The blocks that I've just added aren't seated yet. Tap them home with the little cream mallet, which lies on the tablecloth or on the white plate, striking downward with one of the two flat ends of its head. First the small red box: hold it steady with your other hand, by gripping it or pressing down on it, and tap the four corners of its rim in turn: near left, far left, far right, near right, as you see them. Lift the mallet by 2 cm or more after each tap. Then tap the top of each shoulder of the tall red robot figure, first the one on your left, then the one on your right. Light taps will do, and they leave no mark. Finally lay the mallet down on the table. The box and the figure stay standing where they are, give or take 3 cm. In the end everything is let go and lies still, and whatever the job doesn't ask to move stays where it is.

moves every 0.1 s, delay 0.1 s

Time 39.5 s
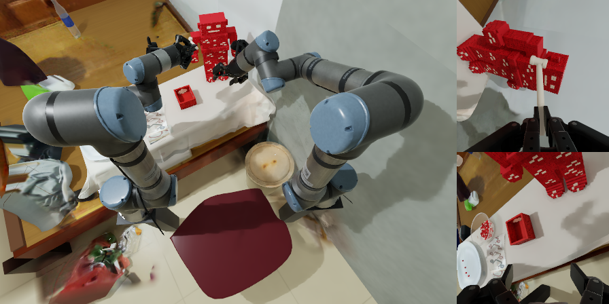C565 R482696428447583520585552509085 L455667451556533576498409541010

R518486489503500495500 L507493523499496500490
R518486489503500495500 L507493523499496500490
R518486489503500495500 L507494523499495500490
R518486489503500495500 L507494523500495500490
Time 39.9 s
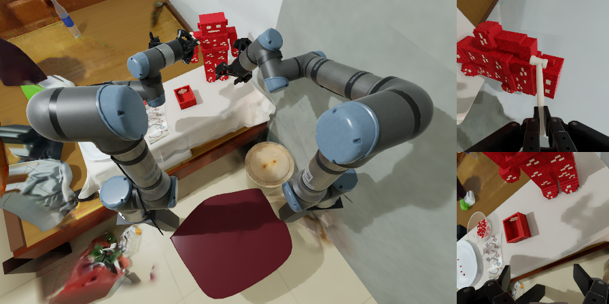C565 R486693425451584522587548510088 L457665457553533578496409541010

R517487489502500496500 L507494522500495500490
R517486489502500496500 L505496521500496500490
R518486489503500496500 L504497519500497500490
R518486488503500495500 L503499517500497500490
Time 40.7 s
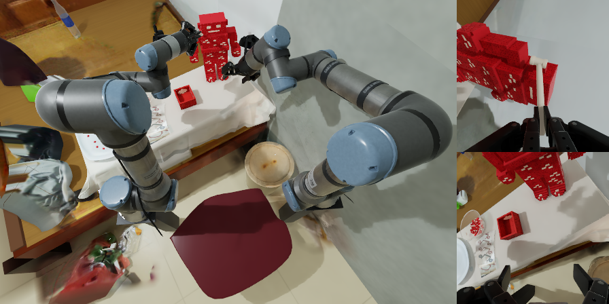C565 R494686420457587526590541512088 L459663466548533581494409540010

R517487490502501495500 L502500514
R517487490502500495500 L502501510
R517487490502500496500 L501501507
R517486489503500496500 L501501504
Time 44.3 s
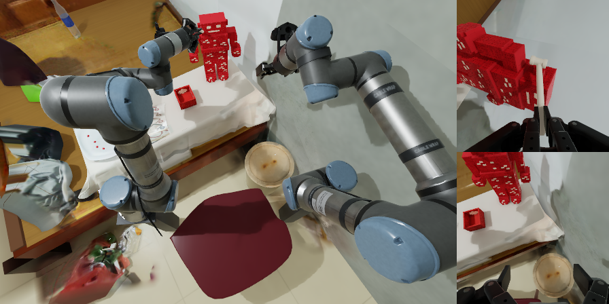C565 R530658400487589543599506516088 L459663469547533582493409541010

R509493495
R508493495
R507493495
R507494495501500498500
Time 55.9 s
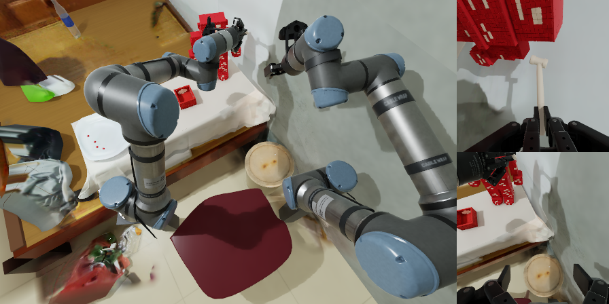C565 R536653396492588546599500516088 L507666469549539578512408538010

L498518482501508512490
L497519482501508512490
L497517484501507511490
L496518485501507511490
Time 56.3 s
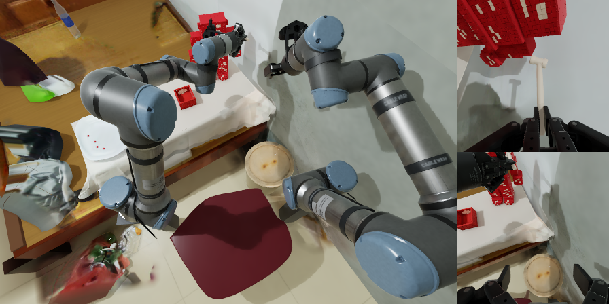C565 R536653396492588546599500516088 L507670465550543575524410536010

L495519486501507511491
L494520486501507511490
L494521487501507512490
L494519488501507511490
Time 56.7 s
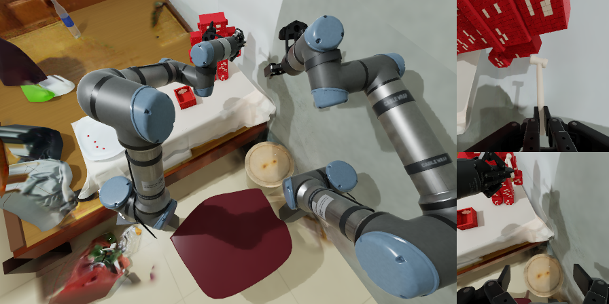C565 R536653396492588546599500516088 L506674462550547573534412534010

L494520489501507511491
L493520489500507511490
L493521489500507511490
L492522489500507512491
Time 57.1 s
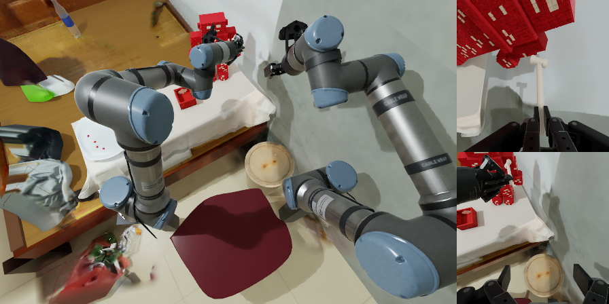C565 R536653396492588546599500516088 L504679459549551570544415531010

L492521489501507511491
L492521490501507511491
L491522490501507511491
L491522491501507511491
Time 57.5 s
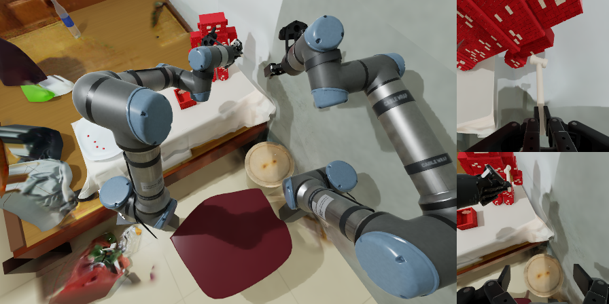C565 R536653396492588546599500516088 L502683457548555568553420527010

L491523491501507511491
L491522491501507511491
L491522491501507511491
L491522492500507511491
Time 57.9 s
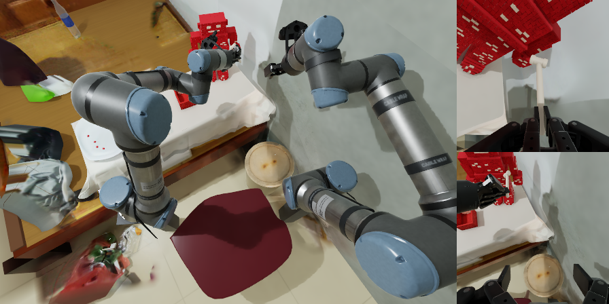C565 R536653396492588546599500516088 L500689455547559566561425523010

L490523492500507511491
L490523492500507512490
L489523492501507511491
L489523492501507511491
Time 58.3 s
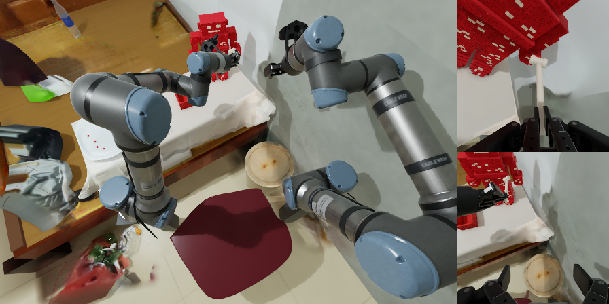C565 R536653396492588546599500516088 L498694453545563563569431519010

L489523493501507511491
L489523493501507511491
L489524493501507512491
L489525493500507512491
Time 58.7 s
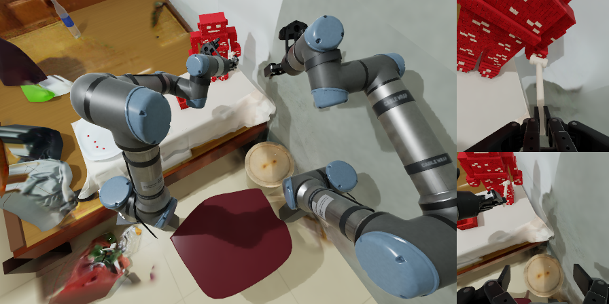C565 R536653396492588546599500516088 L496698451543566562576437514010

L491520495500505509491
L491521495500505509491
L491521495500505509491
L490523495500506510491
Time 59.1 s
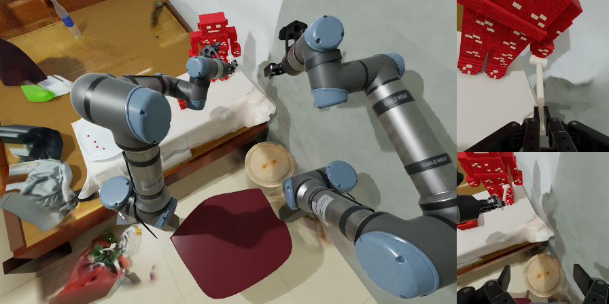C565 R536653396492588546599500516088 L494703450541569560582443510010

L489524494500507510491
L488525494500507511491
L491521495500505509491
L491521495500505509491
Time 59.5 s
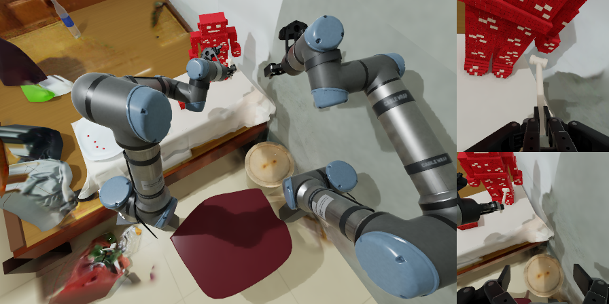C565 R536653396492588546599500516088 L491708449538572558587450505010

L490521495500505509491
L490523494500506510491
L489524494501507510491
L489525494501507511491
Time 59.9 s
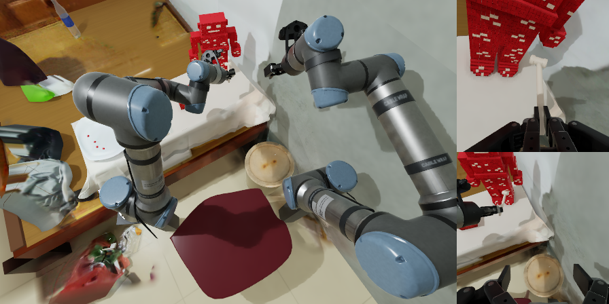C565 R536653396492588546599500516088 L489712447535574557590457501010

L491521495500505509491
L491520495500505509491
L491521495500505509491
L490523494500506510491
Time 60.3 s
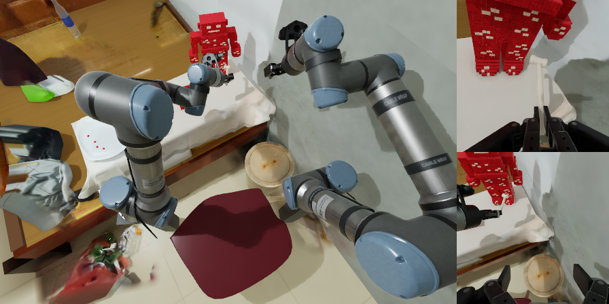C565 R536653396492588546599500516088 L487716446532576556593464496010

L489524494500507510491
L489525493501507511491
L491520495500506509491
L491520495501505509491
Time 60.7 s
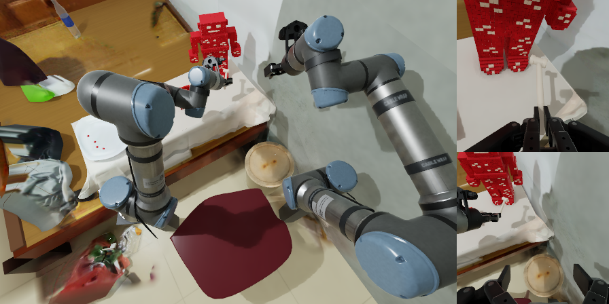C565 R536653396492588546599500516088 L484721445529578555595472491010

L491521495500506509491
L491522494500506510491
L490524494500507510491
L489524493501507511491
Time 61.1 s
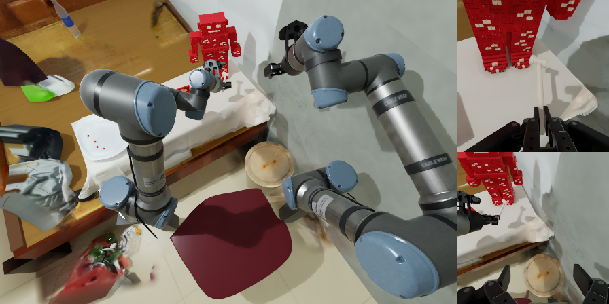C565 R536653396492588546599500516088 L482726444525580554597479486010

L491520494501505508491
L491520495501505508491
L492521495500505508491
L492522495500505509491
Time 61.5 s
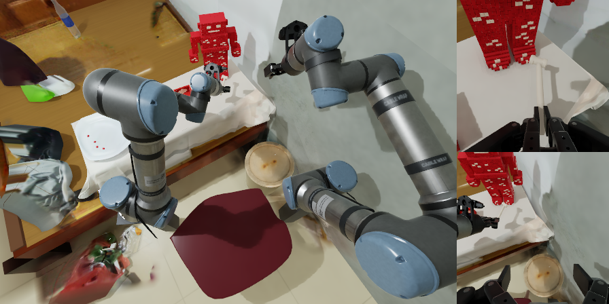C565 R536653396492588546599500516088 L480730443522581554597486481010

L492523495500505509491
L492522495500505508491
L492521495500505508491
L493519495500505507491
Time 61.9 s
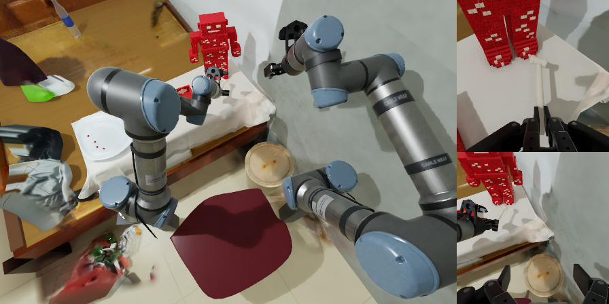C565 R536653396492588546599500516088 L478735442519582554597493477010

L494516496500504506491
L496515496500503504491
L497514497500502503491
L498513498
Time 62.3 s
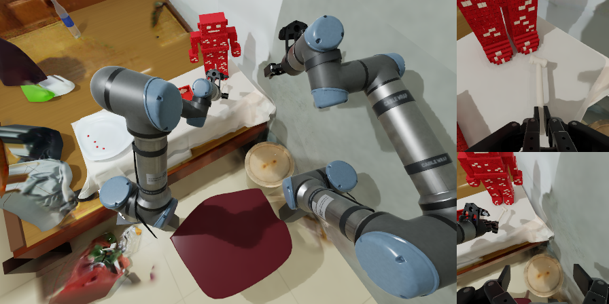C565 R536653396492588546599500516088 L477738441517583553597497474010

L498513498
L499512498
L499512498
L499511498500501501491
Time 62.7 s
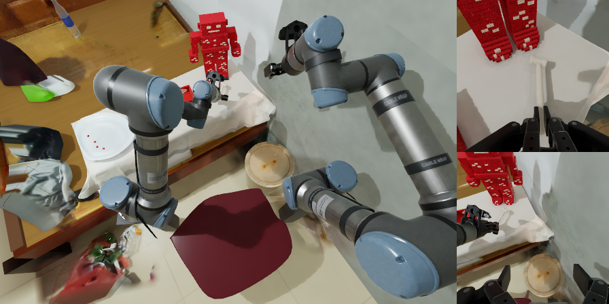C565 R536653396492588546599500516088 L477740441516583554596498474010

L499510498
L499510499
L499509499
L499508499
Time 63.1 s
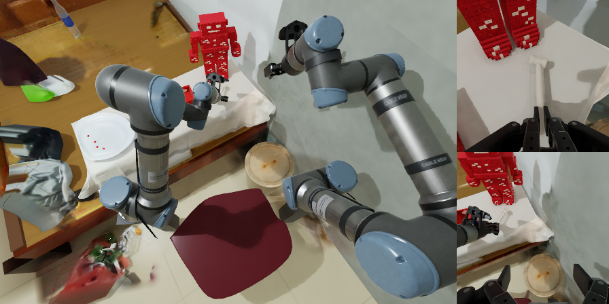C565 R536653396492588546599500516088 L476742441516583554596499473010

L499508499499500501491
L499507498
L499507499
L499507499
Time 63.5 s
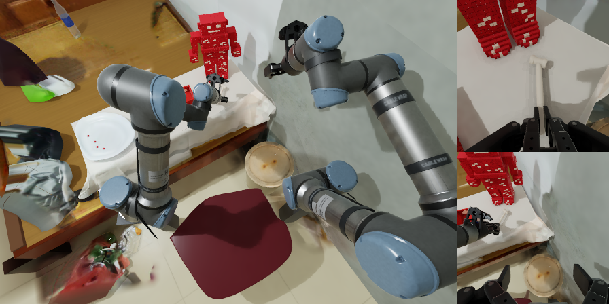C565 R536653396492588546599500516088 L476743441516583553596499473010

L499507499
L499507499500501501491
L499506499
L499506499
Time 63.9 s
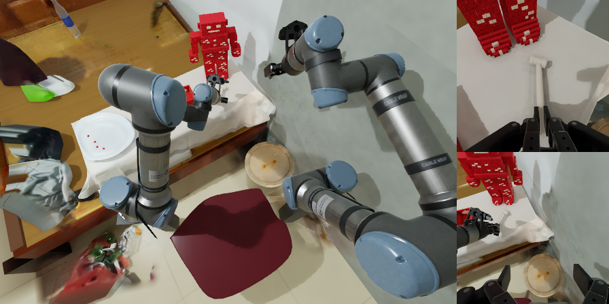C565 R536653396492588546599500516088 L476744441516583553596499473010

L499506499
L500507499
L500506499
L500505499499500501523
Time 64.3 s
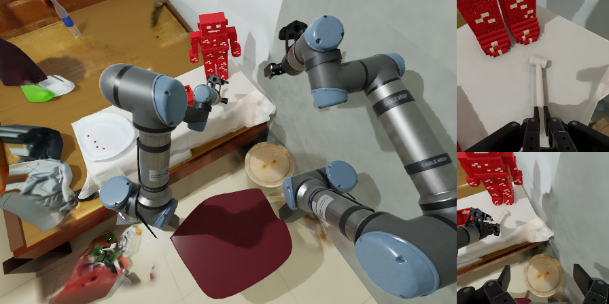C565 R536653396492588546599500516088 L476745441516583554596500472010

L500504499499500501523
L500503499499500501523
L500503499500500500523
L500502499500500500516
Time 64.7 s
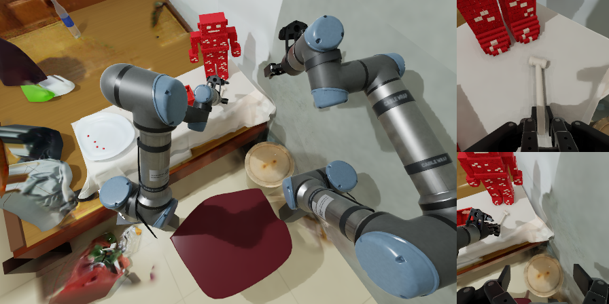C565 R536653396492588546599500516088 L476746441515583553596500472031

L500502499
hold
hold
hold
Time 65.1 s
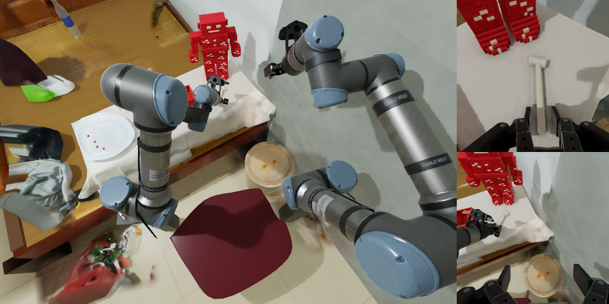C565 R536653396492588546599500516088 L476746441515583553596500472033

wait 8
L500487501
L500474501
L499451498500500500528
L498433495500500500528
L497421488500500500528
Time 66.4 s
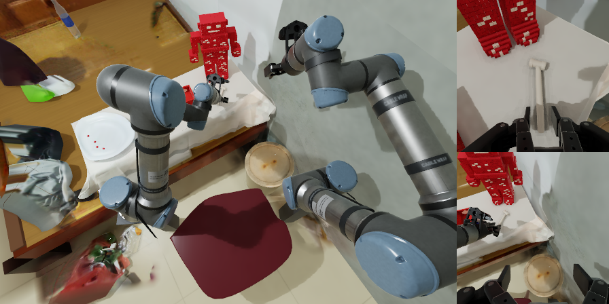C565 R536653396492588546599500516088 L476739440515583553596500472033

L495414483500500500528
L494419478500500500518
L493426475
L494447479
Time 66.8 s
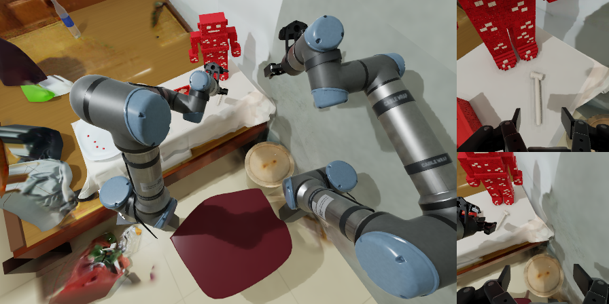C565 R536653396492588546599500516088 L475720437515583553596500472060

L496466485
L497481491
L498491496
L499496498
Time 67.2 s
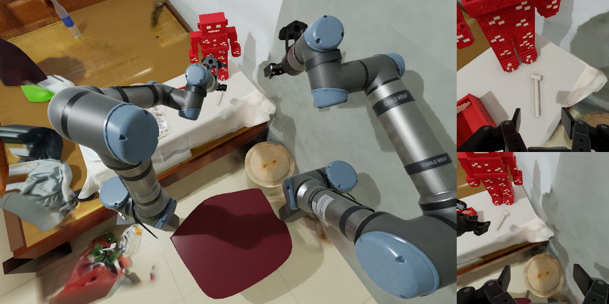C565 R536653396492588546599500516088 L474712433515583553596500472061

L499498499
hold
hold
hold
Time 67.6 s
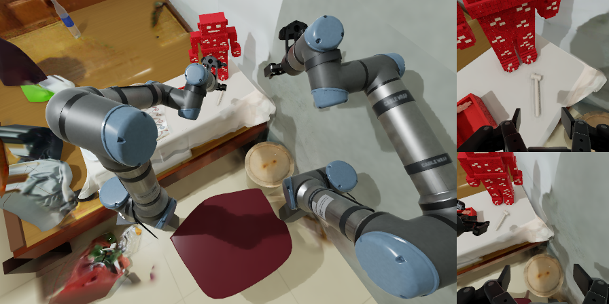C565 R536653396492588546599500516088 L474711433515583553596500472061

hold
hold
hold
hold
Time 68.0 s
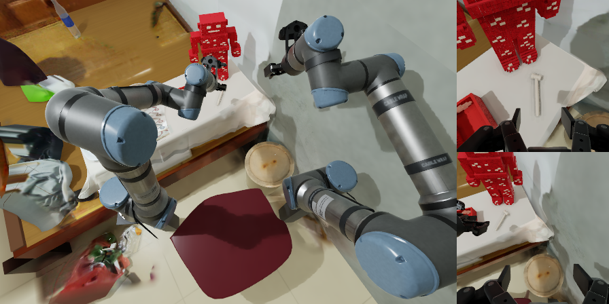C565 R536653396492588546599500516088 L474711433515583553596500472061

hold
hold
hold
hold
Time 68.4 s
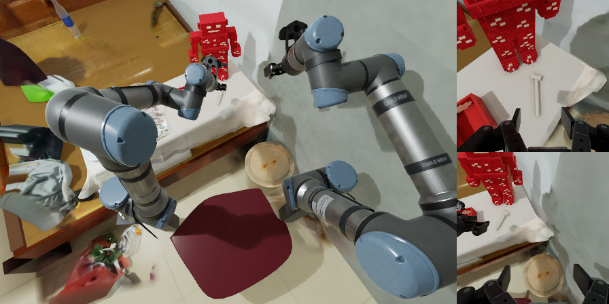C565 R536653396492588546599500516088 L474711433515583553596500472061

hold
hold
hold
hold
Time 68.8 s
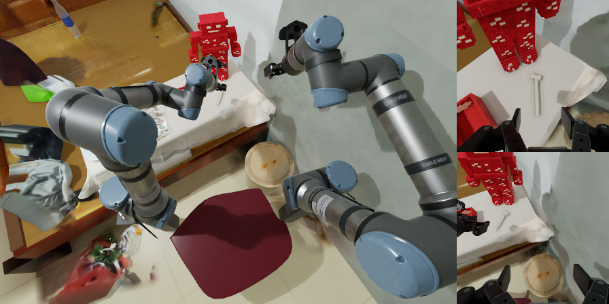C565 R536653396492588546599500516088 L474711433515583553596500472061

done
